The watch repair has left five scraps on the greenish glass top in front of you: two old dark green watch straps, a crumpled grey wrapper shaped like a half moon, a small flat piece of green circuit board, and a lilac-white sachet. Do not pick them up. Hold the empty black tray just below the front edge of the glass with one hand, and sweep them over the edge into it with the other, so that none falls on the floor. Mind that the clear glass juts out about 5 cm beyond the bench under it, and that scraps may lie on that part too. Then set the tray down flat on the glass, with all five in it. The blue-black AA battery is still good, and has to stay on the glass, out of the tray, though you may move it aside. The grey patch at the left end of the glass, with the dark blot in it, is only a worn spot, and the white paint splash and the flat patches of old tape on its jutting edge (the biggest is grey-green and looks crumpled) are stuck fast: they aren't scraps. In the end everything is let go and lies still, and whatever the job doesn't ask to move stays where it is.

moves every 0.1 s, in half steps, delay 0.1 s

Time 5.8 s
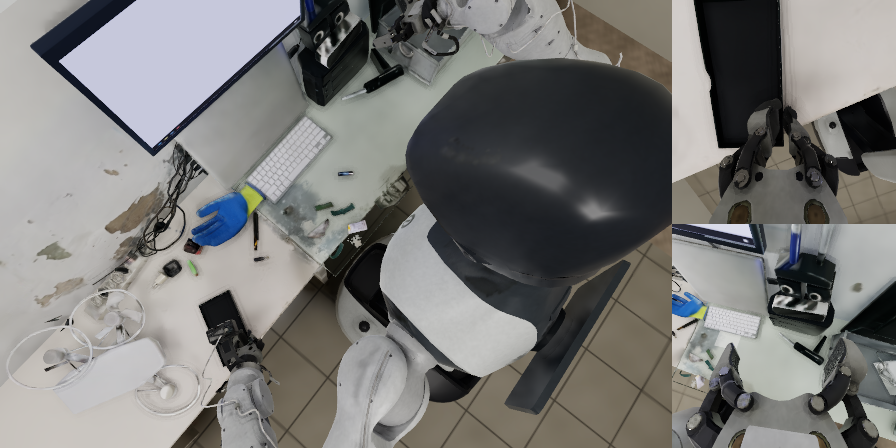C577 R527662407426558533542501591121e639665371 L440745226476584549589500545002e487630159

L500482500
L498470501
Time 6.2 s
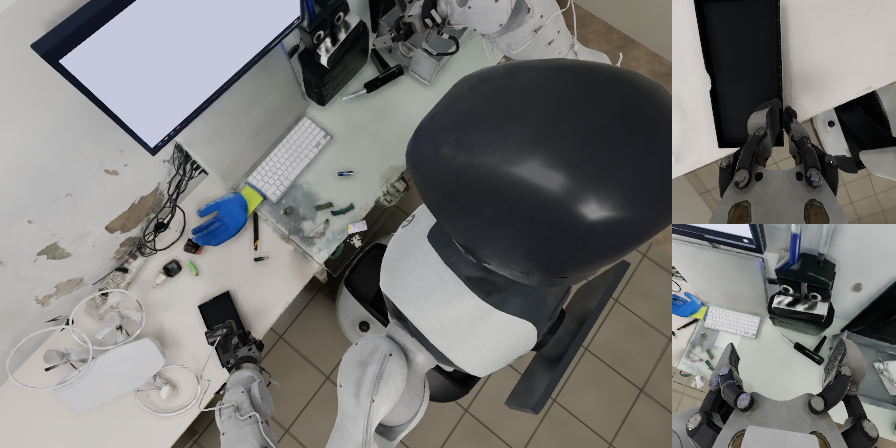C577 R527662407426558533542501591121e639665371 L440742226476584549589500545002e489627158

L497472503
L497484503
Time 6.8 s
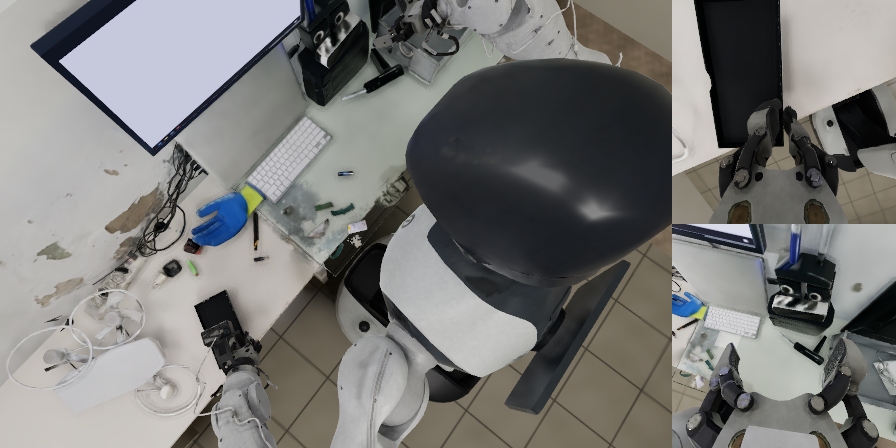C577 R527662407426558533542501591121e639665371 L440737226476584549589500545002e492625157

R490524456501486492460 L544498500501524502498
R481542423500476487460e508478501 L577502496499538498498
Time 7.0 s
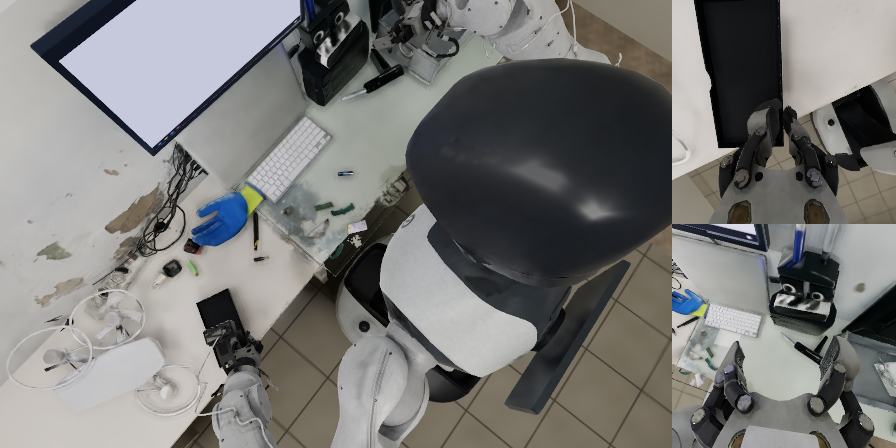C577 R526664405426559531539500592099e639665371 L442737227478583551592501539002e493624157

R474554402502468483460 L596504497499550498498
R475564394502466480460 L603504496499552498498
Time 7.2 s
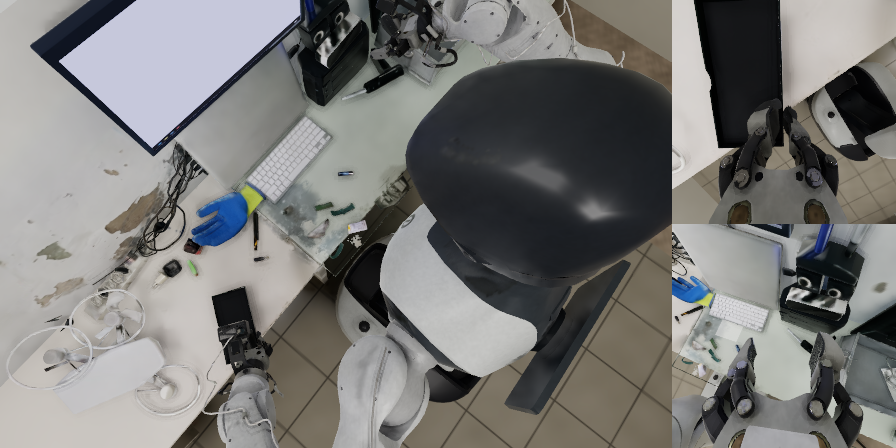C577 R524668396426563524530499595070e639663371 L451737227486583553597501523002e494622157

R478562394502466480460 L603504496499550498498
R476556395502464480460 L604502497500552497498
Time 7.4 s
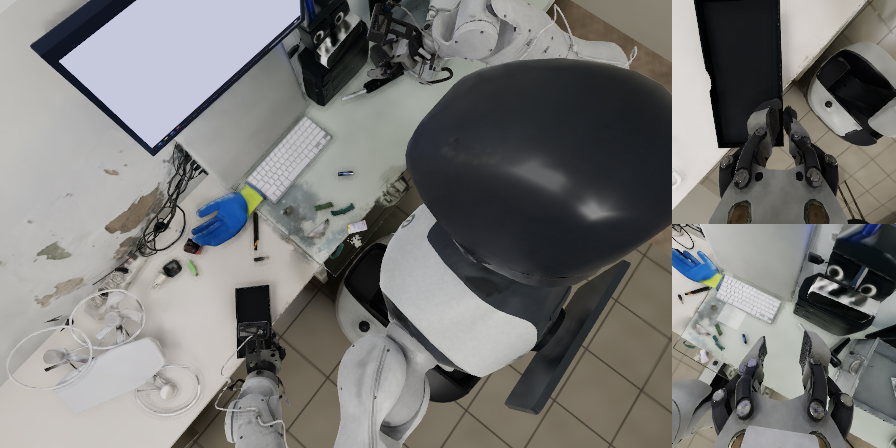C577 R521675386428568516518497598040e639660372 L461737227497584554600501504002e495620157

R468552389502464483466 L604502497500552497498
R467550387501464486482 L602502499502550499498
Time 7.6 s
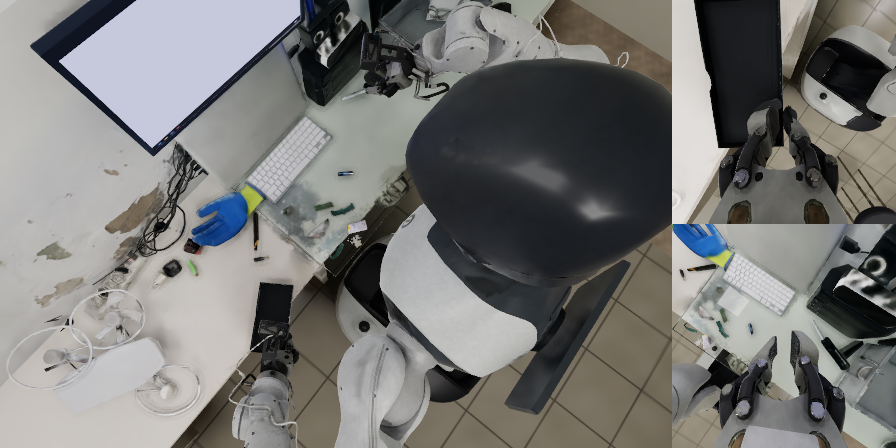C577 R519681375433573508506495600010e633665374 L471737226508584554599501484002e496619158

R469554386500464484500e428532520 L605500499502552499498
R471556389500464482500e426520520 L605500499499552498498e485486513
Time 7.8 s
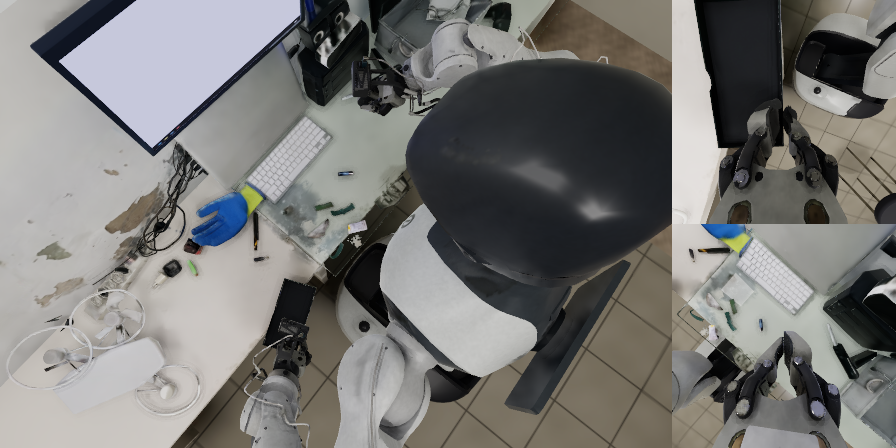C577 R516687364436577500493495600000e626671376 L482737226517584552594502466002e495618158

R472554391503464482500 L605500499499552498498e480490514
R472554391502462483500 L603508503500550497498
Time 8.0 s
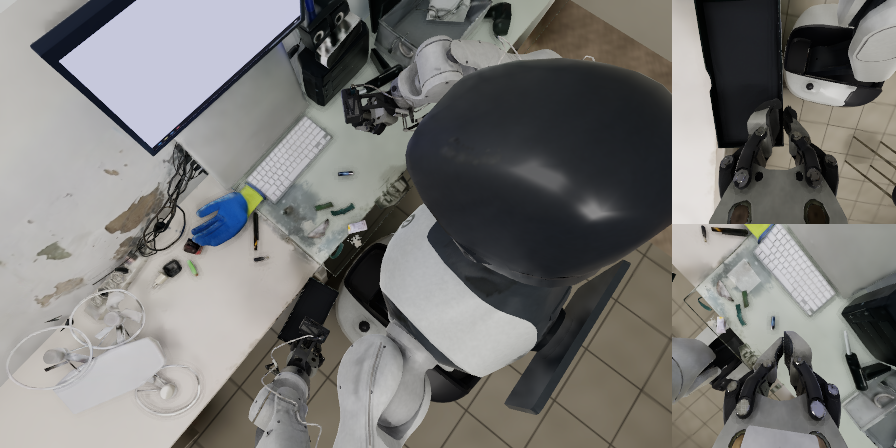C577 R514693354442581493481495598000e618673378 L492738226526584547586502449002e494617159

R473556388499462483500 L603516509502548496498
R472558391500464482500e404508503 L576546520500528497498
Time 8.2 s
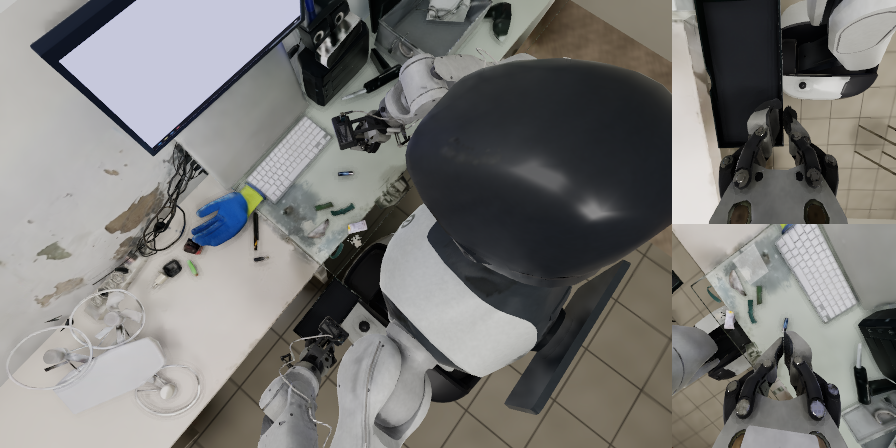C577 R511698343449585486468496595000e608677379 L501739226534584541575502434002e491618160

R472556391500464482500e403496502 L549572532500508497498
R473556395503466482500 L535578546
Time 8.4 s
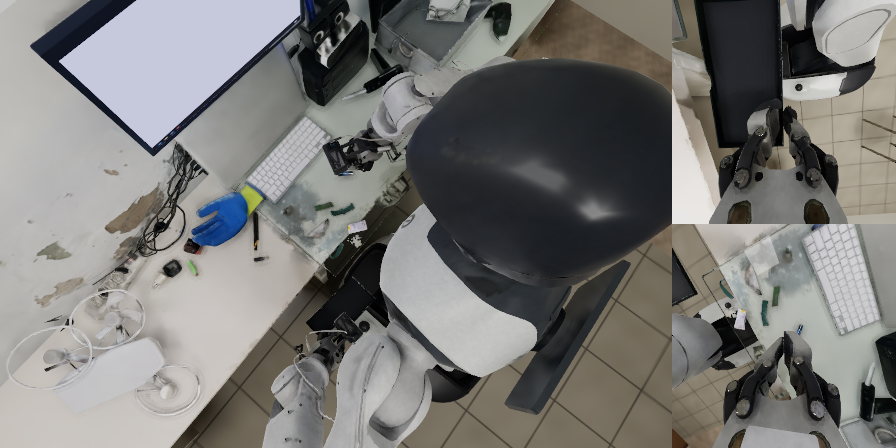C577 R508704331457588480456499590000e599679378 L508744228537584538570502428002e486625161

R475558394503466482500 L532572554
R477560393500466482500e397498476 L526540582
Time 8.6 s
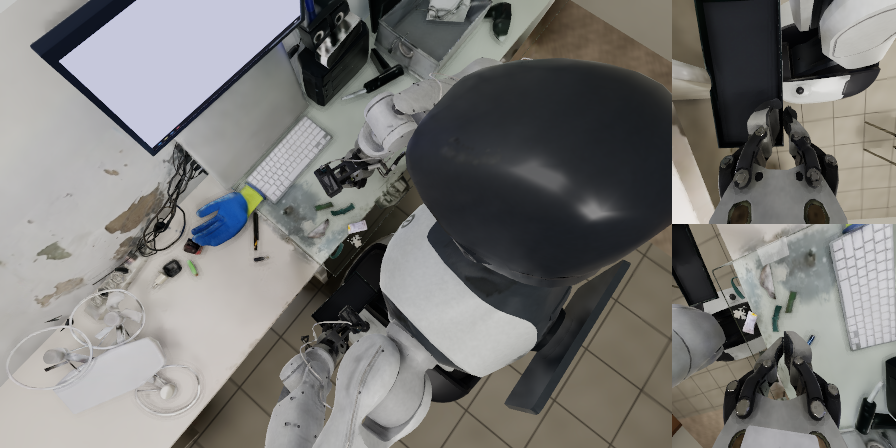C577 R506710321465590476446501584000e588679377 L510752233538584538570501428002e480635162

R476560398502466483500e401490470 L518512604
R476562408503472485500 L510496603
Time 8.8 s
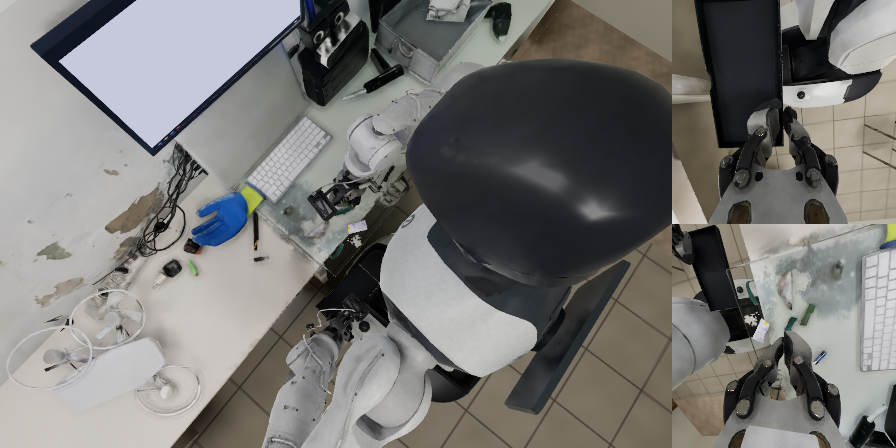C577 R503716310474592472436505577000e578679374 L513756241538585537570500429002e476644165

R479566411501476486500 L509494583
R481572420500482490500e434498461 L504498543
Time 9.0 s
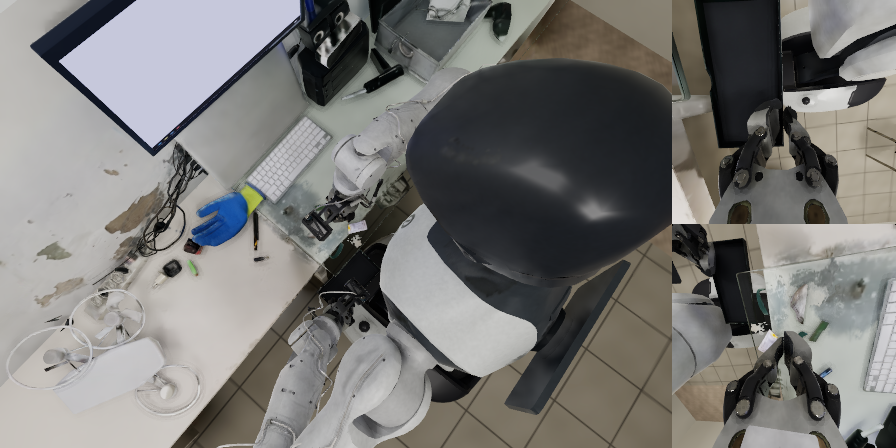C577 R501722301481594471429508570000e569679370 L514756250538584538570500429002e473651168

R485576425499486493500e442494464 L501498517
R491562451503492495500
